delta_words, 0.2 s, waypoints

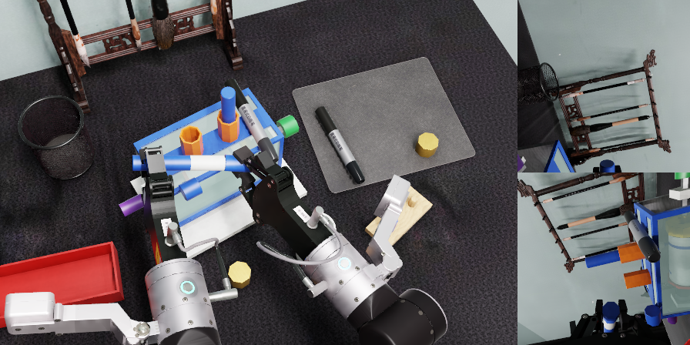R -17 657 368, -62 -1 78, -20 97 -15, 18. L -124 633 353, -27 10 96, 20 -97 16, 17. Camera 840, 0 88 48, 100 0 0

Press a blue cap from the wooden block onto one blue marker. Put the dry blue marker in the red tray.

R left 2 up 1 near 2 tipaway 0 open 17 L right 8 down 1 cw 1 close 17
